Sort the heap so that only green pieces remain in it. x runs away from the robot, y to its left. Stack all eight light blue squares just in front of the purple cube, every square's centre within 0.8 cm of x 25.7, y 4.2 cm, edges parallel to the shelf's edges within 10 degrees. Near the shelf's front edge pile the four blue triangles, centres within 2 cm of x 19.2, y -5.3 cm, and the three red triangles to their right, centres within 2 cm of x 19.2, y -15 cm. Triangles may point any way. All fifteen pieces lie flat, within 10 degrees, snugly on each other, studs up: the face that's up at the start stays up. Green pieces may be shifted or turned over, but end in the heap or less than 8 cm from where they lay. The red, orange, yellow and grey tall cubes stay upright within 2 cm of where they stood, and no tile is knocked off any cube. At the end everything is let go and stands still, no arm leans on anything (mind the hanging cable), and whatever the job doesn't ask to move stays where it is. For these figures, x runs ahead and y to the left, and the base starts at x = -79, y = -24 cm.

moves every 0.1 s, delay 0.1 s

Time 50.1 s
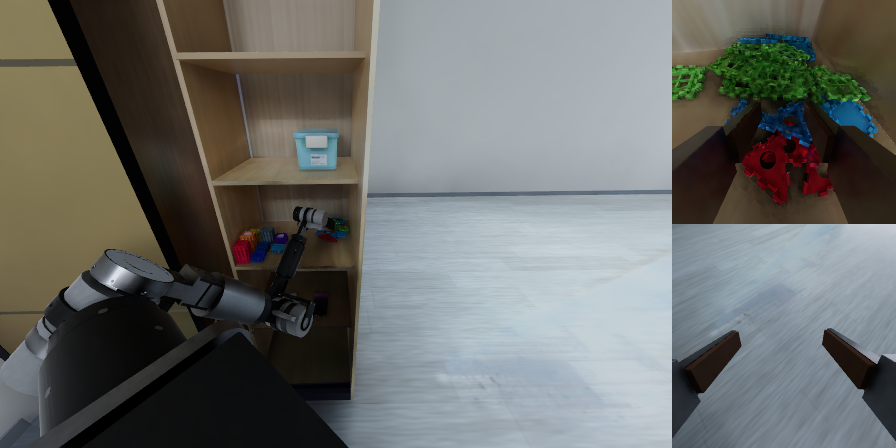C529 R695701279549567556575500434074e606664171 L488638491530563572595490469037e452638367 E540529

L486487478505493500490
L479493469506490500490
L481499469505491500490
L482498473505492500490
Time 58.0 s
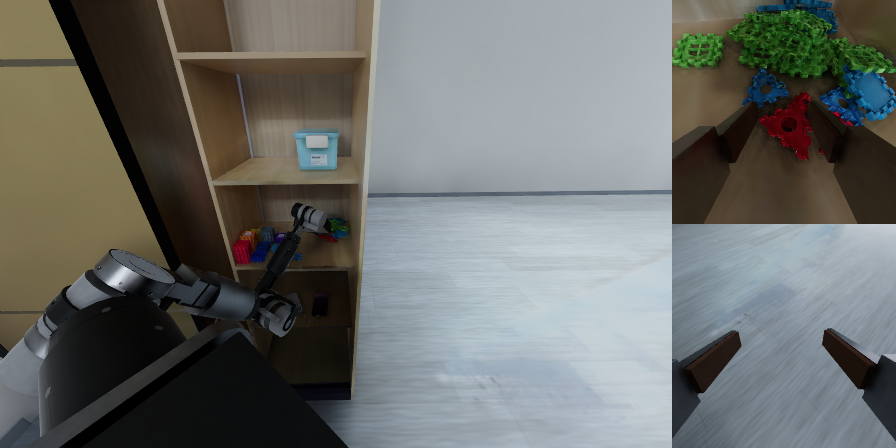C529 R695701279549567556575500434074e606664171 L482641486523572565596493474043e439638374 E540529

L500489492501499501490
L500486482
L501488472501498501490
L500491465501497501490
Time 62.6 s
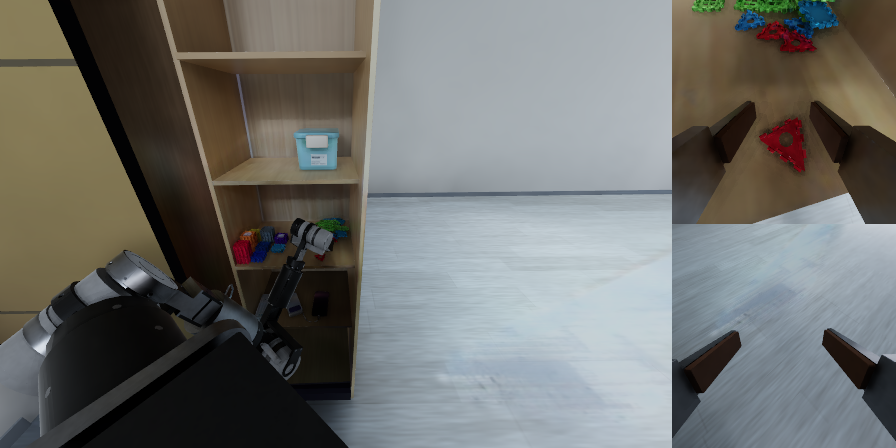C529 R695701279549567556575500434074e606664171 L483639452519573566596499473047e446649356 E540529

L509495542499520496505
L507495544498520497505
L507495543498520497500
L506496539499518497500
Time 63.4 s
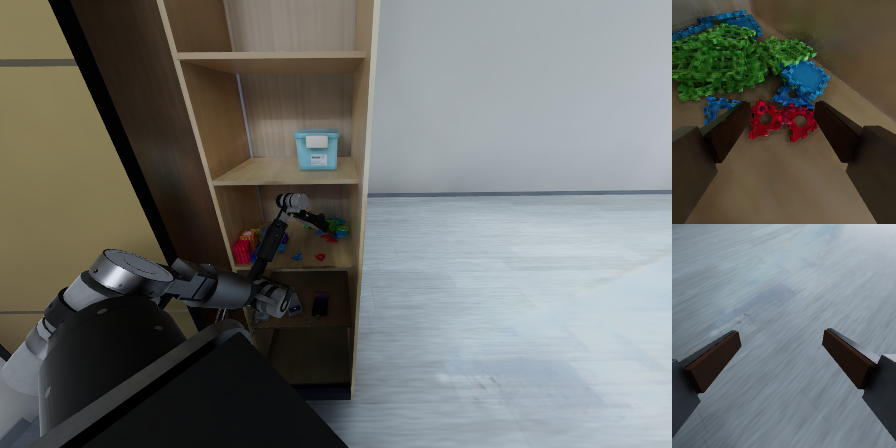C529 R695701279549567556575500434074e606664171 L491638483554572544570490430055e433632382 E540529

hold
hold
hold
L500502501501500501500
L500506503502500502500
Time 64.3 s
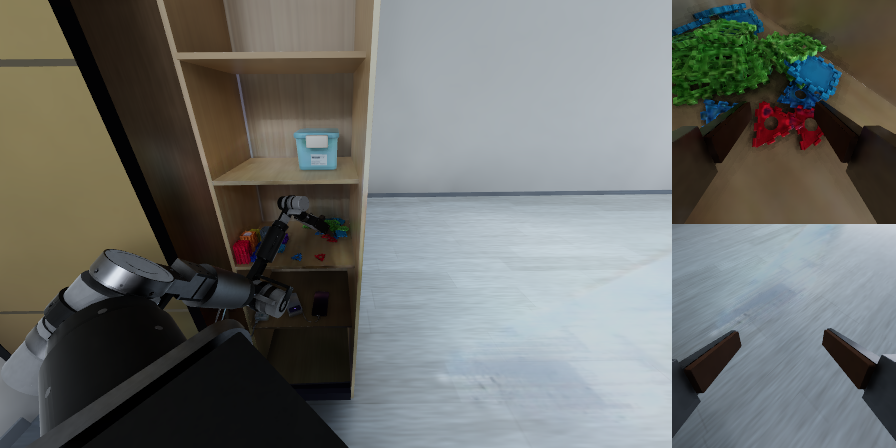C529 R695701279549567556575500434074e606664171 L491641485553572545570493429055e432632382 E540529

L500504500
L500503500
L499502500
L499501500
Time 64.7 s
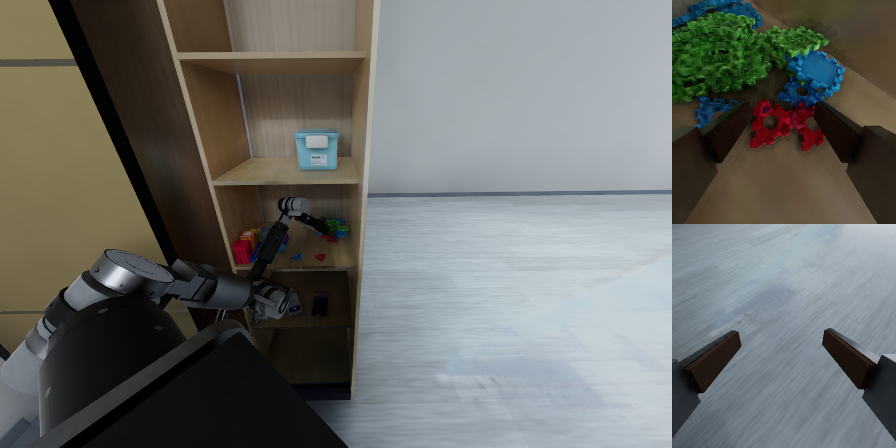C529 R695701279549567556575500434074e606664171 L491642485553572545570493429055e432633382 E540529

L500501499500500500476
L500500499500500500476
L500500500500500500486
L500500500500500500486
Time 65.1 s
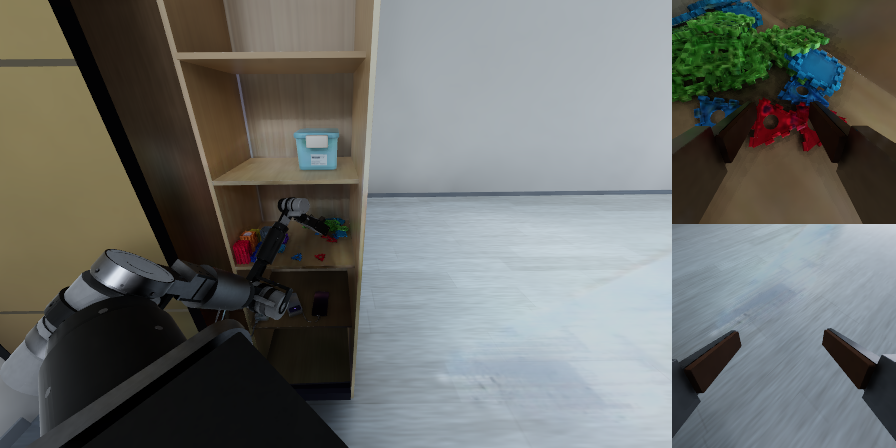C529 R695701279549567556575500434074e606664171 L491643485553572545570493428046e432633382 E540529

L500500500500500500486
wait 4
L500497500
L500494500
L500492500
L500492500
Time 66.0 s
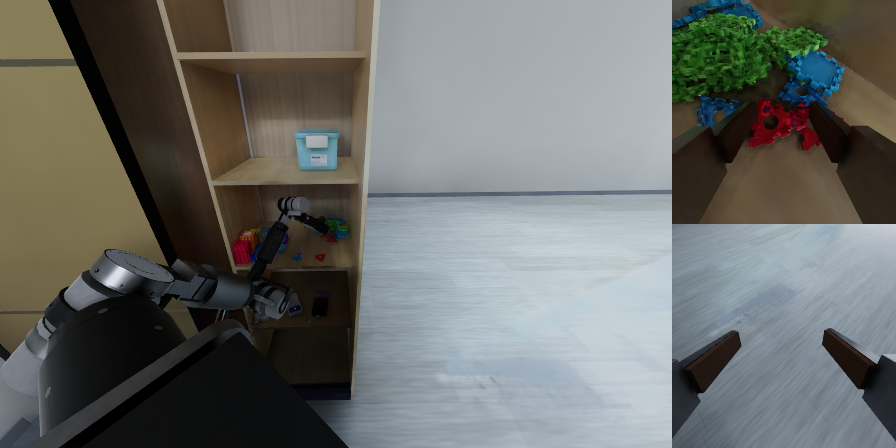C529 R695701279549567556575500434074e606664171 L491642484553572545570493428046e432633382 E540529

L499490491500497500490
L498486481500494501490
L498488472501491502490
L497489466501489501490
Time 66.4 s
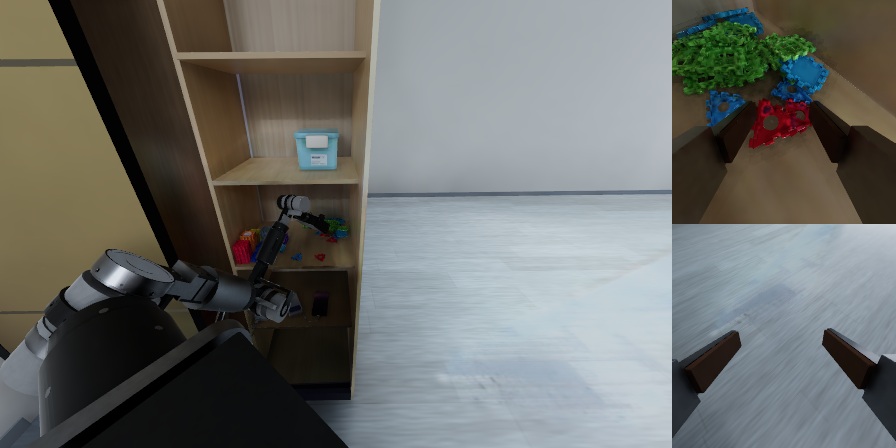C529 R695701279549567556575500434074e606664171 L490637479549573548574494434046e434635379 E540529

L498492468501490501490
L498493472501491501490
L499496481500494501490
L500497489500497500490
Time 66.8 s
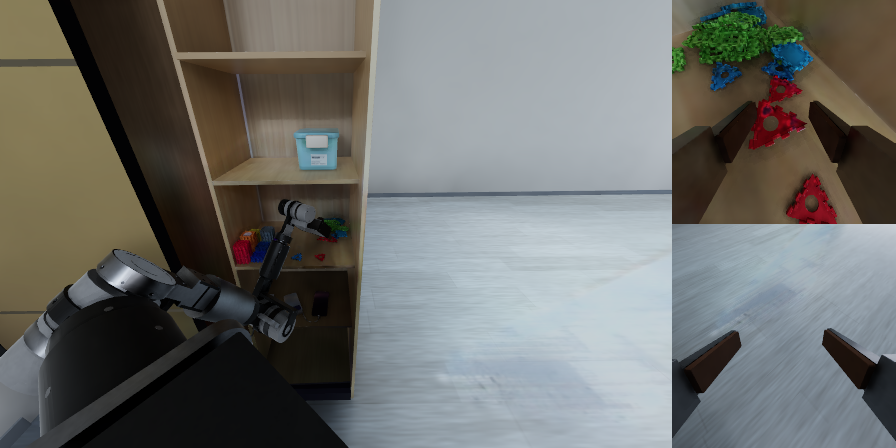C529 R695701279549567556575500434074e606664171 L488634466539573556584497445046e439641371 E540529

L500498495
hold
hold
hold
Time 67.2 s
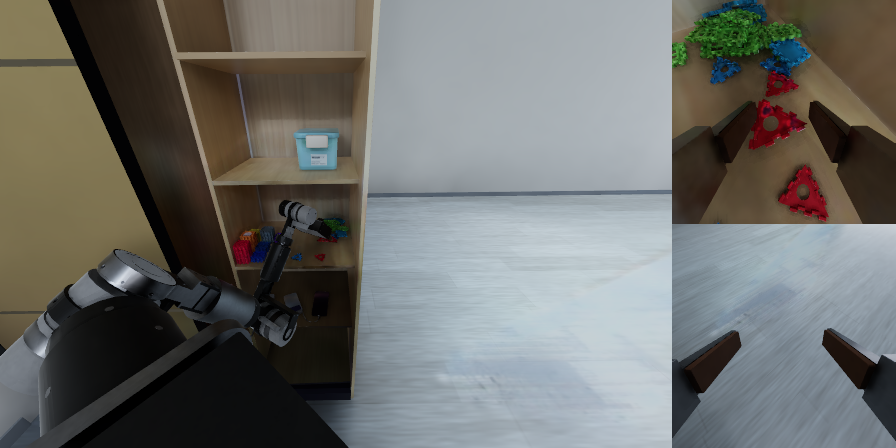C529 R695701279549567556575500434074e606664171 L488633464538573556585496447046e440642369 E540529

L500500495500498500490
L499502490501496501490
L498507479501493501490
L497510469501490501490
L498511469501491501490
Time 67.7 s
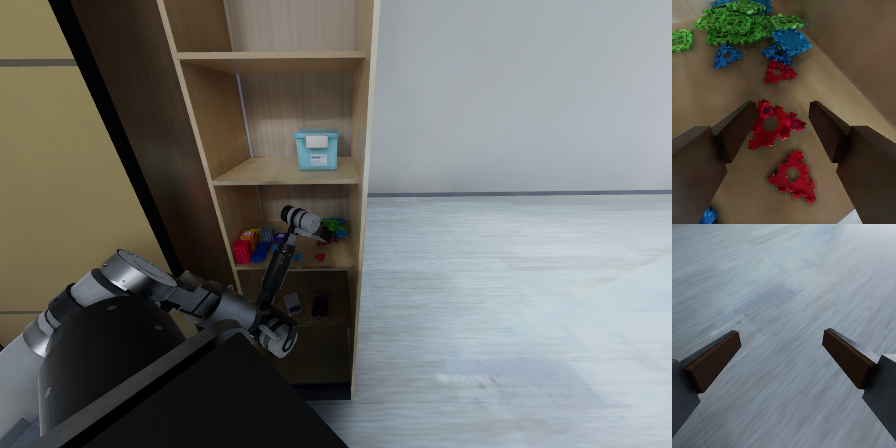C529 R695701279549567556575500434074e606664171 L487635457532573561589498455046e442646363 E540529

L498510471501491501490
L499506479501494501490e515509474
L500504487500497500490e513505481
L500505494
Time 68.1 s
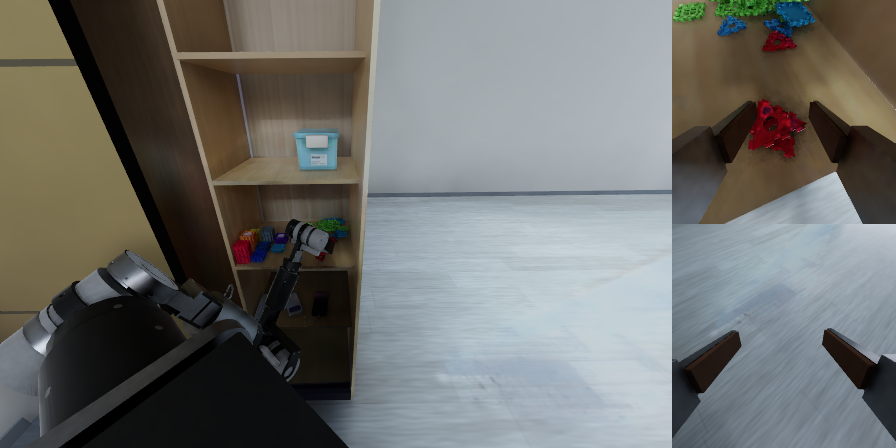C529 R695701279549567556575500434074e606664171 L486639446524572565594500466046e447652351 E540529

L500507499
L500506500
L500504500
hold
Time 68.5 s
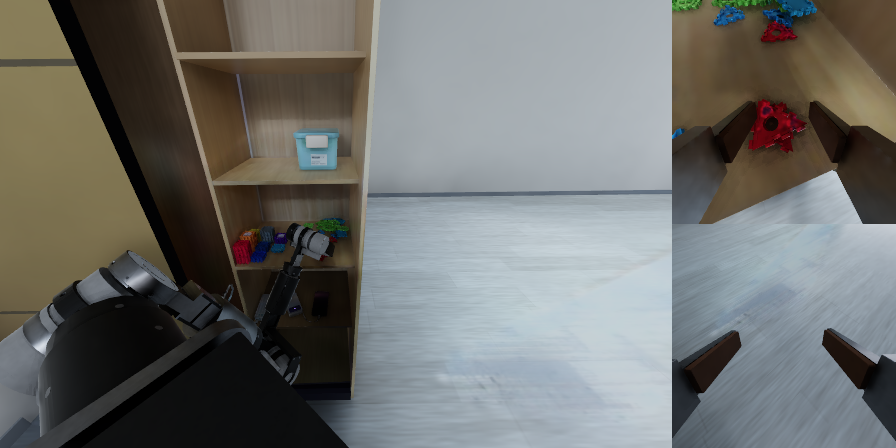C529 R695701279549567556575500434074e606664171 L486641446524572565594500466046e447653349 E540529

Le505499496
Le505499497
hold
hold
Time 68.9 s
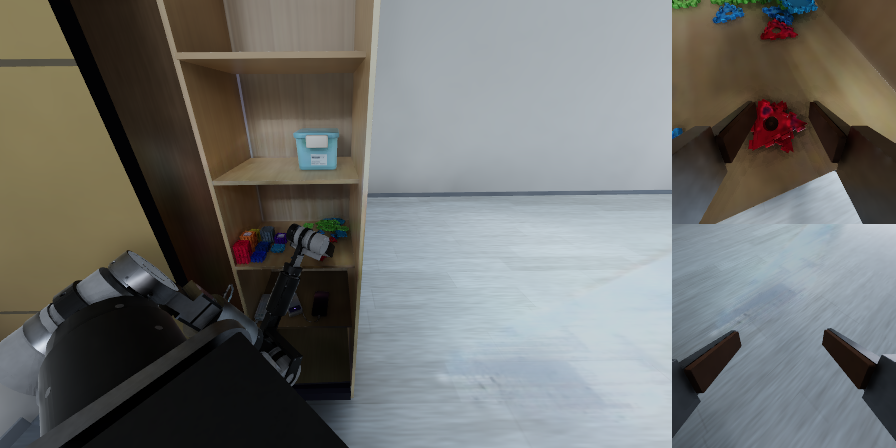C529 R695701279549567556575500434074e606664171 L486642446524572565594500466046e448653348 E540529

hold
hold
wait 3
L500500500500500500514
L500500500500500500505
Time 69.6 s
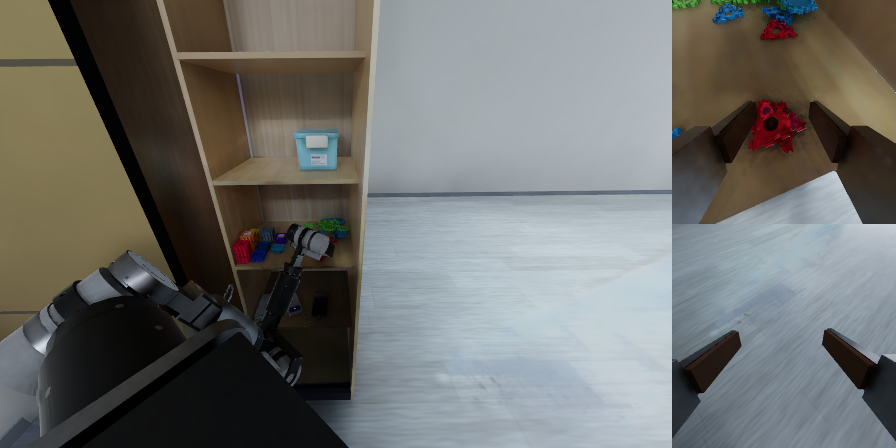C529 R695701279549567556575500434074e606664171 L486642446524572565594500466050e448653348 E540529

hold
hold
hold
hold
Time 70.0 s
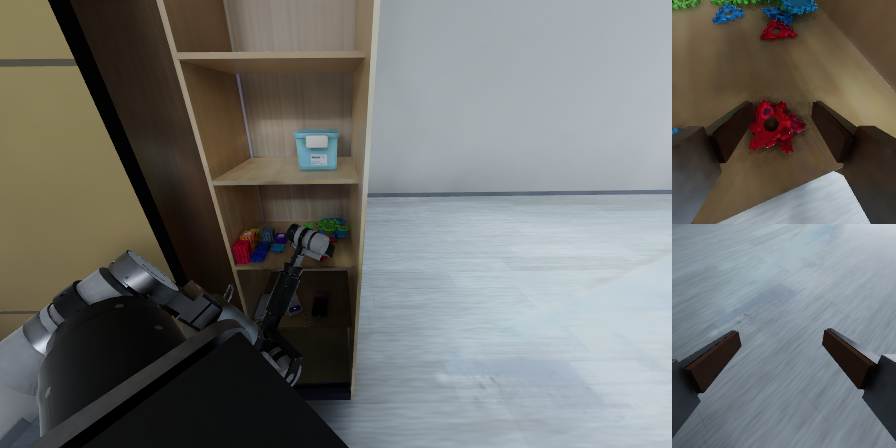C529 R695701279549567556575500434074e606664171 L486642446524572565594500466051e448653348 E540529

hold
L500495500
L500491500
L500491501
L500492501
L499493518502501500500
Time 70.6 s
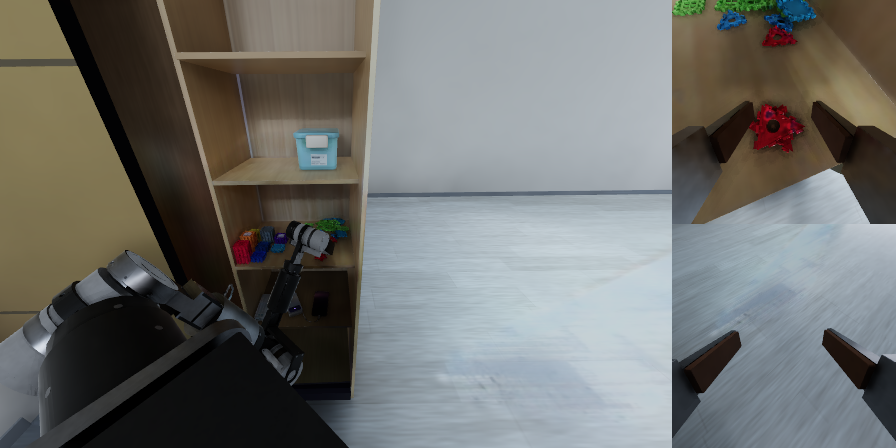C529 R695701279549567556575500434074e606664171 L486639446523572565594500466051e449651350 E540529

L498495535503502499500
L496497542503502499500e495489521
L496498546503503499500e494488522
L496499547502503499500
